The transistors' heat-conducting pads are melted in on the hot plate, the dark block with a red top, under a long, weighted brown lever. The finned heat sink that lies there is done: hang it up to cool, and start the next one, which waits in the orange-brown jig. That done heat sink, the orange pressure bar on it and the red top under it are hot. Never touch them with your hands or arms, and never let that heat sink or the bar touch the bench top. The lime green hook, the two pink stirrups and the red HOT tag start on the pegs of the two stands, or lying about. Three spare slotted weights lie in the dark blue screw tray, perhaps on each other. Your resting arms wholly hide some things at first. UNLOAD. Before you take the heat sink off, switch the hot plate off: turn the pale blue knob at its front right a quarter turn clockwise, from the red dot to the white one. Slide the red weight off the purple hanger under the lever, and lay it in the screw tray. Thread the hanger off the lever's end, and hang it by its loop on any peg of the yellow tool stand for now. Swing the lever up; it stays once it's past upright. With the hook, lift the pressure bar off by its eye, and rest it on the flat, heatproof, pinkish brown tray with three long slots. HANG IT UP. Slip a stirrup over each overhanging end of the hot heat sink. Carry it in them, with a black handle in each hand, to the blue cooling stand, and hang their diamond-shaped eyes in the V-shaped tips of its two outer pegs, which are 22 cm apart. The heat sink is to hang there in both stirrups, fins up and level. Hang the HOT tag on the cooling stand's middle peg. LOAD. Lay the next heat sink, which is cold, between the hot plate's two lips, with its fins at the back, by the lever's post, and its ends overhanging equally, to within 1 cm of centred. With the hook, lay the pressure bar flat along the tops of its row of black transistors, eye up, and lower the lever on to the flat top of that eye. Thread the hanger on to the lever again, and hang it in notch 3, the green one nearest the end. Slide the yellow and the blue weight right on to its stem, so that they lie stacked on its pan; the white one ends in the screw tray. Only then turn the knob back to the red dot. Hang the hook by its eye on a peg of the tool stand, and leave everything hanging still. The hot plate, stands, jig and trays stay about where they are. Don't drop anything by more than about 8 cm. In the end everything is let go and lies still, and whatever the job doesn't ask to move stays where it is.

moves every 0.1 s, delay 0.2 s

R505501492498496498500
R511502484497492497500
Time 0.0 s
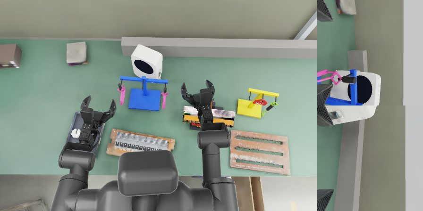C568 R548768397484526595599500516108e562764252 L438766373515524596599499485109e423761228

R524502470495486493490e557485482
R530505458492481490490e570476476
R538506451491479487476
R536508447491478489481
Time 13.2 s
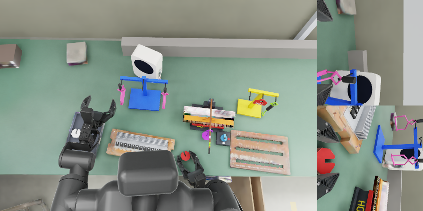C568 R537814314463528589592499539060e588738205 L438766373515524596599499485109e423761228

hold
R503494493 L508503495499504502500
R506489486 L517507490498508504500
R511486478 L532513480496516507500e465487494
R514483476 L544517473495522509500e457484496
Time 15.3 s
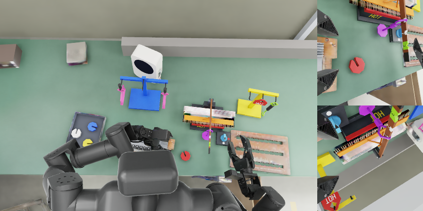C568 R601789332487516598548415520071e605723208 L522799319563578495483507402065e410750285

R542476547509500479500 L522518489498510505500
R541475546509501480500 L514512492499507504500
R535478538507501483500 L506506497500504502500
R530482532506501485500 L503502500
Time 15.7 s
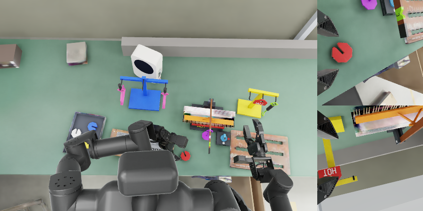C568 R618780350491507599520402508072e610727220 L535807312553582479463500407065e424748295

R521487522505501489500 L500501501
R514491515503500493500
R507496506501500497500
R503498502
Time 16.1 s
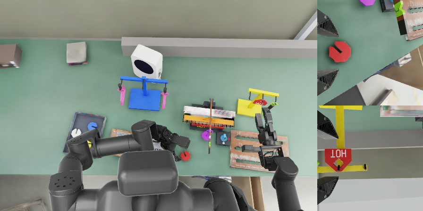C568 R629774362493500600501400500072e613728230 L536808311552583478461500408065e426748296

hold
hold
L507509498
L514518496
L515521493
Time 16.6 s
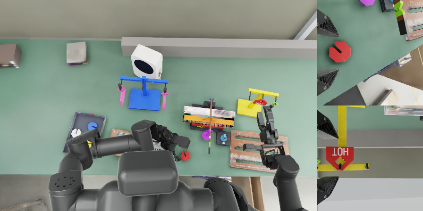C568 R629773363493500600500400500072e614728232 L536809312552583478461500408065e427748296

L512520493
L506512496500500500460
L501505498500500500460
L500501500500500500460
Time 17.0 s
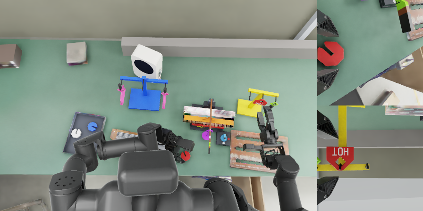C568 R630773363493500600500400500072e614728232 L542816309552583478461500408055e432750295

L500501500500499500460
L500501500500499500460
L500501500500500500460
L499492500
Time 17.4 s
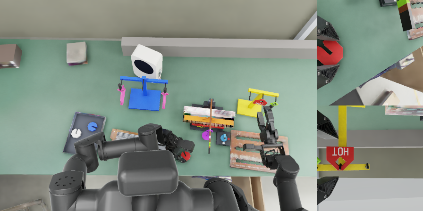C568 R630773363493500600500400500072e614728232 L542816309552583479461501408048e432750294

L499484500
L501477501
L502475502
L501484502
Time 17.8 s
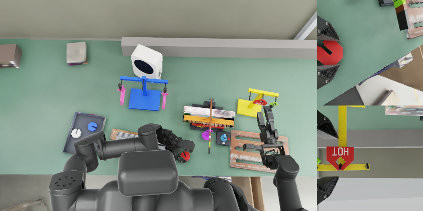C568 R630773363493500600500400500072e614728232 L541813309551583478461500408048e432750295

L501493501
L500498501
L500498500
L500498500
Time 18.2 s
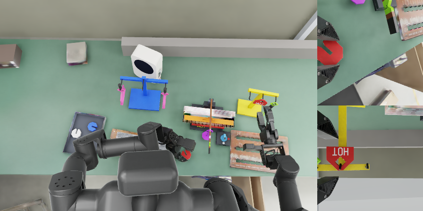C568 R630773363493500600500400500072e614728232 L542808309551583478461501408048e432749296

L500498501
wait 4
L493494503500498500490
L485489506500497500490
L470480512500495500490
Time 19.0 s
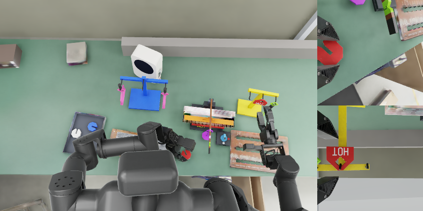C568 R630773363493500600500400500072e614728232 L541808309552583479461501408048e430748296

L459474515500493500490
L451471521500490500490
L448472521500490499490
L445477521501490499490
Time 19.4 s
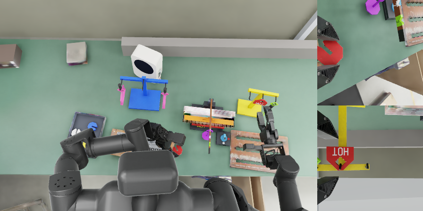C568 R630773363493500600500400500072e614728232 L527799314553583483469500405048e419746295

L443481521500489500490
L442485520500488500490
L441489522501488500490
L440495520500488500490
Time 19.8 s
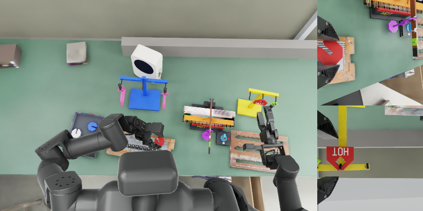C568 R630773363493500600500400500072e614728232 L505790323555583491484500401048e401741289

L440498521500488500490
L439503520500488500490
L438506520500488500490
L437512520500487501490
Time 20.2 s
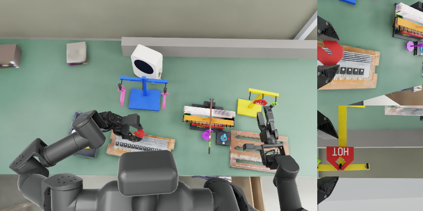C568 R630773363493500600500400500072e614728232 L477788332557582501502500400048e384734275

L437514520500487501490
L437517517499487501490
L437519517499487501490
L437521515499489500490
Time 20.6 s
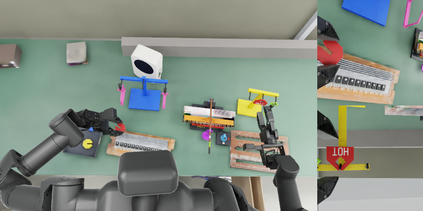C568 R630773363493500600500400500072e614728232 L456791340556582510517501401048e375727265

L437523514500491500490
L436524513500494501490
L437524512
L440522511
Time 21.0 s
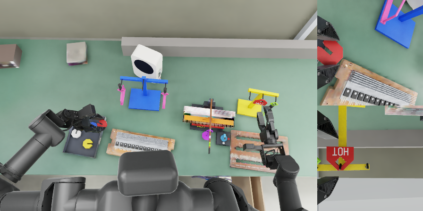C568 R630773363493500600500400500072e614728232 L431799346554582518530501405048e371722258

L445520511
L459515509
L468513507
L483515504
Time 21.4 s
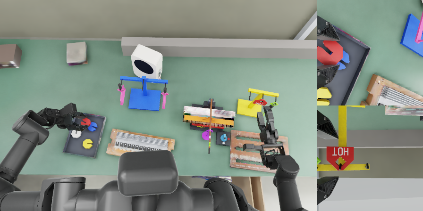C568 R630773363493500600500400500072e614728232 L409806350553583518531500405048e371723258

L491519502
L498517499
L499514499
L500507500499500500514
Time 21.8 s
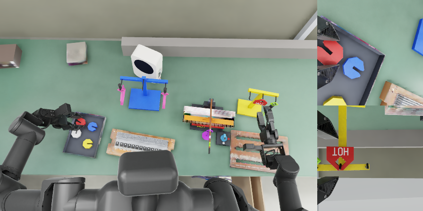C568 R630773363493500600500400500072e614728232 L402812352553583518532501405048e373727260

L500503500499500500514
L499501500500500500512
L499503499500500500505
L499503498
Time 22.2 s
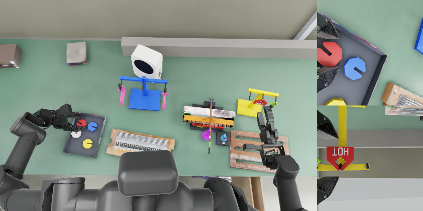C568 R630773363493500600500400500072e614728232 L402814352554583518531500405058e375728261

L499503498
L500502499
hold
hold
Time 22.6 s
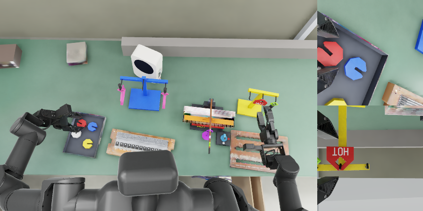C568 R630773363493500600500400500072e614728232 L402815352554583518531500405060e375728261

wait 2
R499499512502501500500
R498499523503502499500
R497498526
R498498524
R499499514500500500460
R499499505500500500460
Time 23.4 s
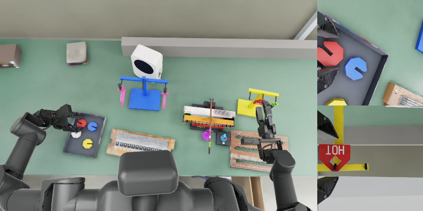C568 R629773371495497600499400497072e613731237 L402815352554583518531500405060e375728261

R500501501500500500460
R500501501500500500460
R500501500500499500460
R499501500500499500460
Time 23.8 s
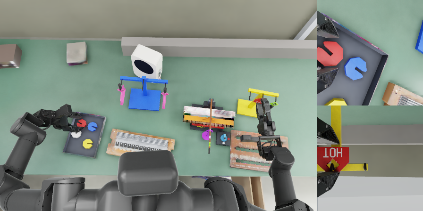C568 R629772373495497600499400497054e612732239 L402815352554583518531500405060e375728261

R499496498
R499492497
R499493492
R499495488
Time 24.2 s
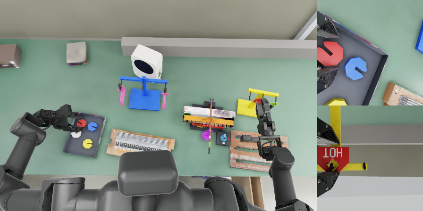C568 R629772372494497600499400497054e613731238 L402815352554583518531500405060e375728261

R497497484
R497499482
R498501488
R500500495
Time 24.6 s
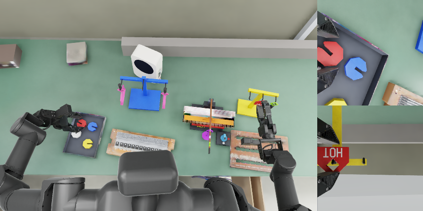C568 R628770368494497600499400497054e613729234 L402815352554583518531500405060e375728261

hold
hold
hold
hold
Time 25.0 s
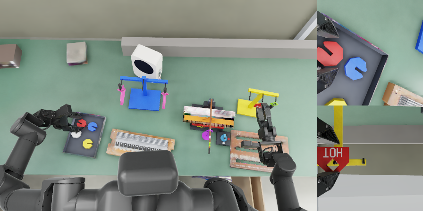C568 R627770365494497600499400497054e613729231 L402815352554583518531500405060e374728261

R491497498 L494488498
R482494496 L489475496
R463491493499499501490 L485468496
R451488492499498500490 L486469496
R440487492 L492483497
R438488493499498501490 L497494499
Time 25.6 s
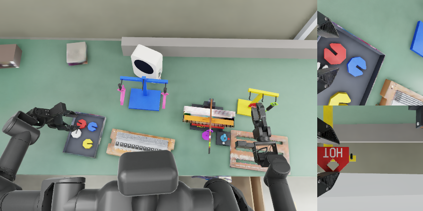C568 R617767364494497600499400497054e611729226 L398806351554582518531500405060e371722259

R434491494499497502490 L501500498
R434494496
R432496499499498501490
R431495501500497502490
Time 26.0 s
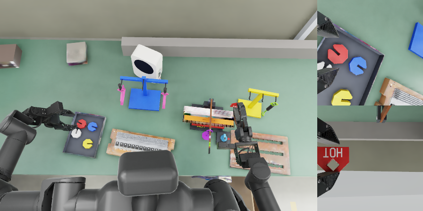C568 R593762362492499600498400498054e605732219 L397803350553583518531500405060e370720258

R432496503500497502490
R433499504
R432499506
R431500507500498502490
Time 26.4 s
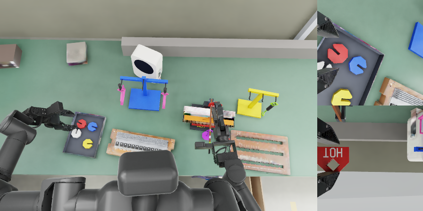C568 R567761362489500599498400499054e597740219 L397803350554583518531500405060e370720258

R431501509500497502490
R433502509500497502490
R433504510
R433505511
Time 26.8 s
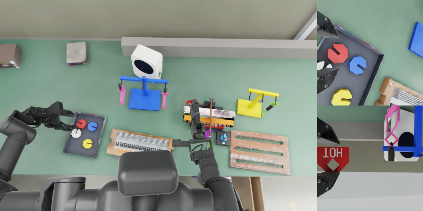C568 R540762365487500599498400499054e584752224 L397803350554583518531500405060e370720258

R433506512e461520529
R433507513e464516533
R432506513
R433507514
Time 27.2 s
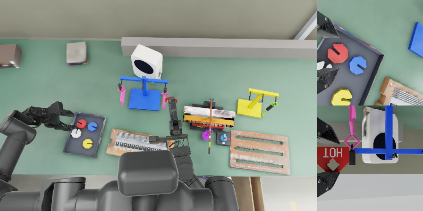C568 R515765369487500599499400500054e567761233 L397803350554583518531500405060e370720258

R443508513e466506532
R451506511e476503534
R464502508
R474500505
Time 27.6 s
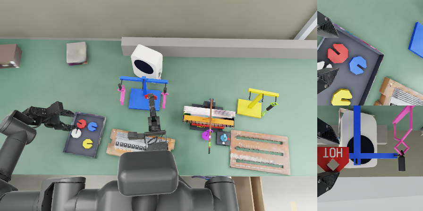C568 R492768374487500599500400500054e551765244 L397803350554583518531500405060e370720258

R489501503
R495500501e504500509
Re506500508
R497499500
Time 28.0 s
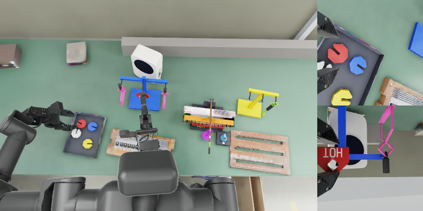C568 R484769376486500599500400500053e546765250 L397803350554583518531500405060e370720258

hold
hold
hold
hold
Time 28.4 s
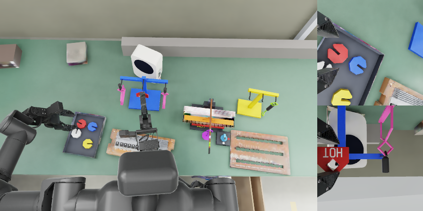C568 R483768376486500599500400500053e547765252 L397803350554583518531500405060e370720258

R500500505
R500500510
R501499514
R502499514e507498525
R502500512e509497527
R499500510
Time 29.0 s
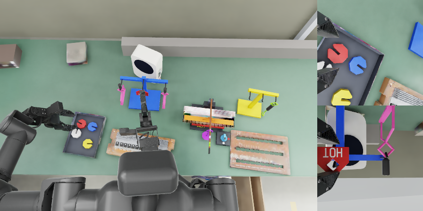C568 R483769380486500599500400500053e547765255 L397803350554583518531500405060e370720258

R498503506
R499506503
R500503502500501500517e504498513
R501501502500501500517e507497516
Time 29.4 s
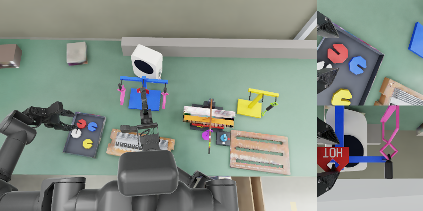C568 R484771383486500599499400500053e550764262 L397803350554583518531500405060e370720258

R499498501501500499515
R498499500500500500506
hold
hold
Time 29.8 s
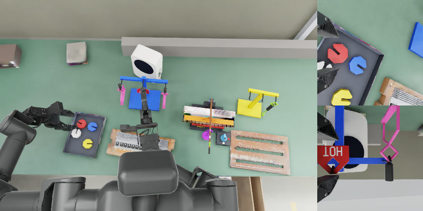C568 R484771384487500599499400500068e551763265 L397803350554583518531500405060e370720258

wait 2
R502500489
R503500479
R506503474499500501500
R510504475499500503500e517501489
R522504476498503509500e521501485
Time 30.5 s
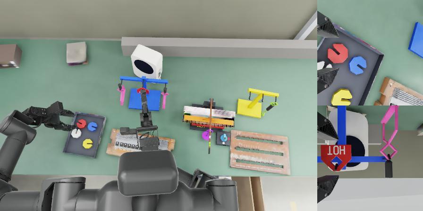C568 R485771379487500599500400500069e553764262 L397803350554583518531500405060e370720258

R531502476497504513500
R544503471495506519500
R557504467494508523500
R562505465493510525493
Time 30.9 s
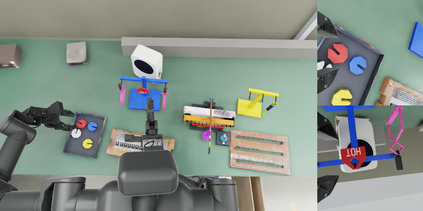C568 R494771369491501600516401503069e560764253 L397803350554583518531500405060e370720258

R564505466493510525493
R564504466493510526491e530480445
R566504466493510526494
R565503467493510526493
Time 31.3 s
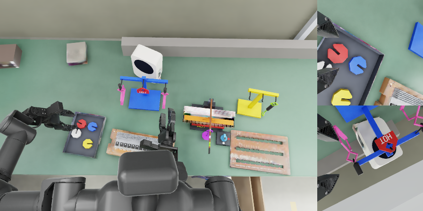C568 R521774354503511599556418508062e572758229 L397803350554583518531500405060e370720258

R566504467492511526495
R564504469493511525493
R562503470494511524495
R555505474494510521500
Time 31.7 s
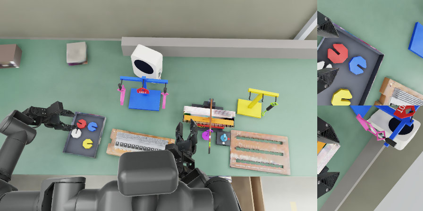C568 R541775343508523597582444507056e580748211 L397803350554583518531500405060e370720258

R548506478494509519500
R537509484495508516500
R529512487496507514500
R518518490496506514500
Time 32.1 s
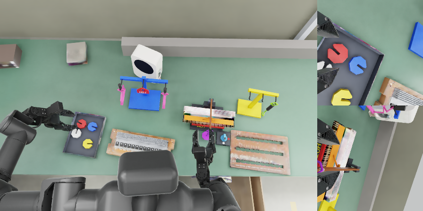C568 R560778334511535593596474499052e579735195 L397803350554583518531500405060e370720258

R513524492496506514500e500497498
R507520495497505512500e506499502
R504515496498503508500
R502506499499502504500
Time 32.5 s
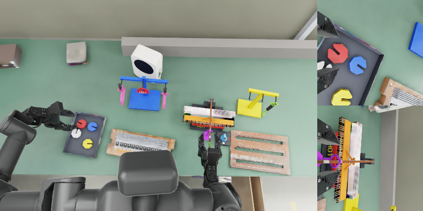C568 R566785330510542590600495491052e576732192 L397803350554583518531500405060e370720258

R502502500
R502499501
R502498501
R502498501
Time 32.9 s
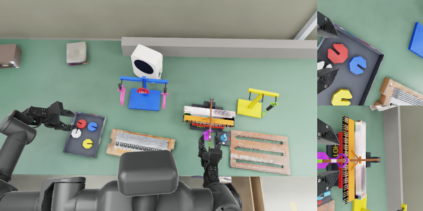C568 R567789329509544589599500489052e577732192 L397803350554583518531500405060e370720258

R501498501
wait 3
R501505510
R502510520
R502511523
